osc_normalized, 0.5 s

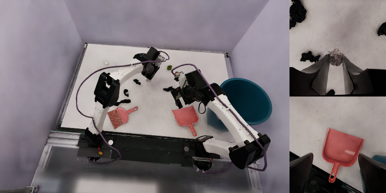R 230 -169 185, 41 27 -87, 59 -81 4, 81. L 426 24 91, 39 -25 -89, -56 -83 -1, 22. Camera -161 19 947, 46 3 -89, 8 -100 1

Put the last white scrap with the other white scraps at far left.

[0.063, 0.229, -0.076, -0.081, 0.030, 0.307, -0.96, 0.156, 0.389, 0.017, -0.020, -0.038, 0.165, 0.54]
